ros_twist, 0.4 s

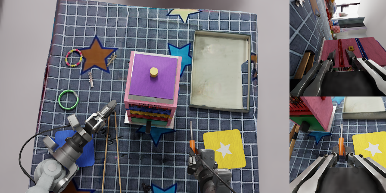R 270 -150 47, 61 17 -77, 10 -99 -14, 16. L 401 114 95, 77 -64 0, 0 0 100, 30. Camera 137 3 1155, 27 1 -96, 4 -100 0

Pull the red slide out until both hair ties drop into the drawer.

right_twist: {linear: {x: 0.073, y: -0.041, z: 0.036}, angular: {x: 0.02, y: -0.04, z: 0.69}}
right_gripper: {position: 0.000}
left_twist: {linear: {x: 0.000, y: 0.000, z: 0.000}, angular: {x: 0.00, y: 0.00, z: 0.00}}
left_gripper: {position: 0.030}
